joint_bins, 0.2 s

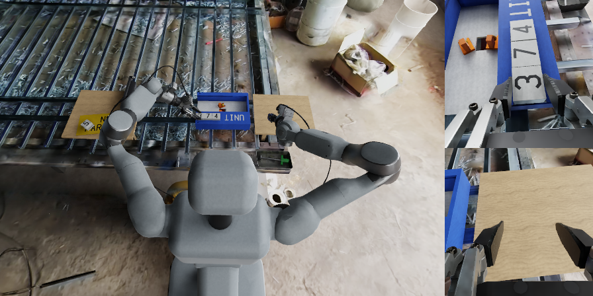R joints 68 33 -115 113 131 -1 43, 615 -293 200, 76 -9 -64, -11 -99 0, 66. L joints -37 -60 96 -47 -76 -7 71, 638 120 151, 1 -71 -70, -100 -1 0, 38. Camera -197 8 1206, 51 -1 -86, 2 -100 3

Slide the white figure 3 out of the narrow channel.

128 128 128 128 128 128 128 169 129 131 128 132 129 124 133 0
